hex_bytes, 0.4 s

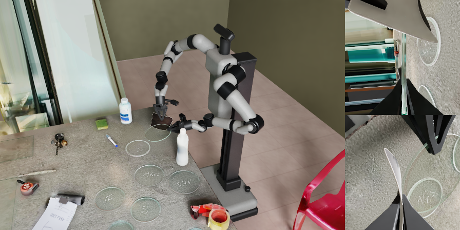R -62 1112 1588, 8 88 -47, -29 -42 -86, 3. L -19 1134 1507, -97 22 -9, 22 98 1, 5. Camera 1251, 0 56 83, 100 0 0

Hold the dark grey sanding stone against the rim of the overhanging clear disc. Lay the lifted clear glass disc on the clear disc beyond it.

6C77C976171971B879FFF7D38059817597C47EFFFF
